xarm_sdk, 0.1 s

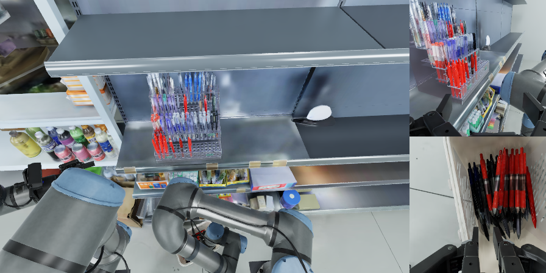R 220 -69 185, -3 15 -99, 98 21 0, 20. L 326 290 884, 41 -89 -18, -91 -42 0, 88. Camera -44 -58 1525, 62 -3 -78, -5 -100 -1
right.set_servo_cartesian([220.4, -69.0, 185.3, 179.8, -8.7, 102.0])
right.set_gripper_position(193)
left.set_servo_cartesian([326.4, 289.9, 884.0, -179.9, -79.6, -65.4])
left.set_gripper_position(849)

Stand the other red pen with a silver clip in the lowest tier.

right.set_servo_cartesian([220.5, -68.0, 182.7, 179.9, -8.6, 101.9])
right.set_gripper_position(197)
left.set_servo_cartesian([326.4, 289.9, 884.1, -179.9, -79.7, -65.4])
left.set_gripper_position(850)
